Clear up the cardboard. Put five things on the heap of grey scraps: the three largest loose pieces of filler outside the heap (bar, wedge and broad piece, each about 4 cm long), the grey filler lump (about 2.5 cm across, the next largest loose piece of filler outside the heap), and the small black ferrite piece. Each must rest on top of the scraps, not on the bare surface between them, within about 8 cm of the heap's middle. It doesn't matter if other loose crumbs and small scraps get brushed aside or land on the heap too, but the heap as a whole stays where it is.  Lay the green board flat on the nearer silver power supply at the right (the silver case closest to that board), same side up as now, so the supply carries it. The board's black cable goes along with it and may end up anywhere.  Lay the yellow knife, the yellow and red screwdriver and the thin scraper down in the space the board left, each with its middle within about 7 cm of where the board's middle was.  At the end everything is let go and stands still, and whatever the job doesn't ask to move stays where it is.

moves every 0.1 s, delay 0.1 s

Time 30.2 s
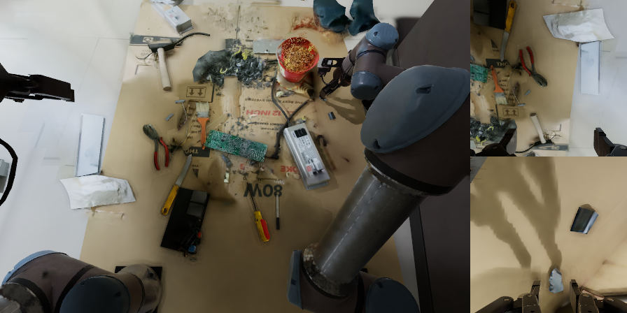C566 R586689397487598517420500440036 L408592323499589546400498501088

R499514498
R499510498
R499508498
R499505499499500500464
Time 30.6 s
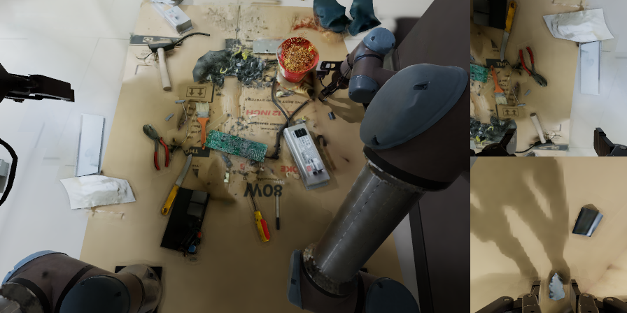C566 R586692397487598517420500440036 L408592323499589546400498501088

R499504499499500500464
R499503499499500500464
R499502499
R498501499499500500477
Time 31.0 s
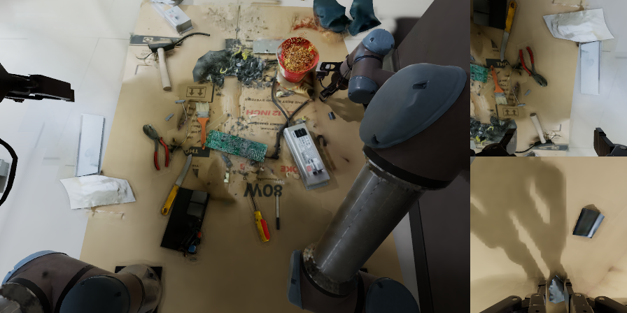C566 R586693397488598517420500440020 L408592323499589546400498501088

R498501499500500500482
R498501499500500500482
R498501499500500500482
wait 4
R498493499
R498486499
R493468499
R489450500
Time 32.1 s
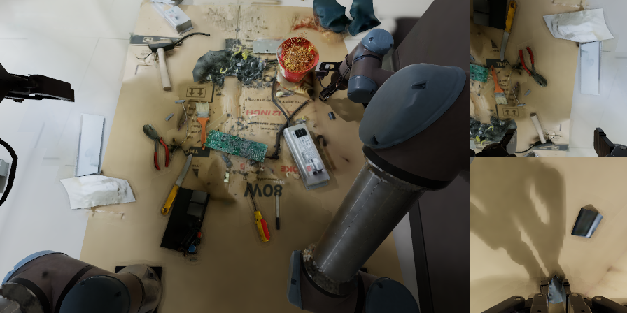C566 R586693396488598516420500440018 L408592323499589546400498501088

R474435501
R459428500
R453433499
R451441499
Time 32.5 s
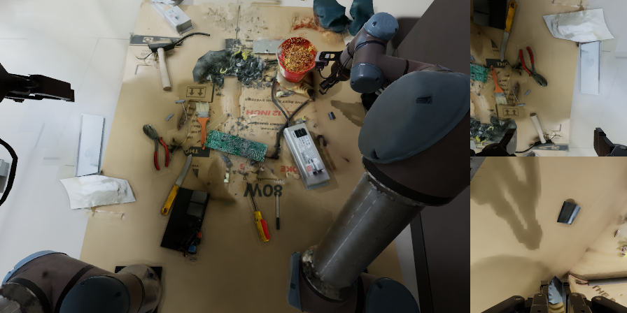C566 R580680396488598516420500440018 L408592323499589546400498501088

R453448498
R454454498
R453456498
R452458499
